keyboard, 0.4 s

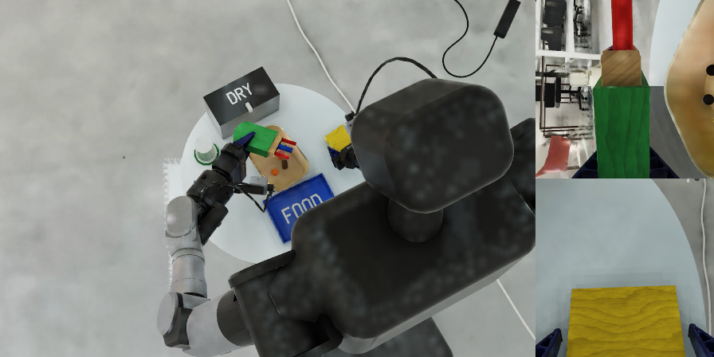R 201 1357 502, -44 67 60, 81 0 59, 87. L -36 1254 465, 54 30 79, -1 94 -34, 24. Camera 1377, 0 96 28, 100 0 0

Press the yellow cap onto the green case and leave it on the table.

R> a1 f5 w1 L> x24
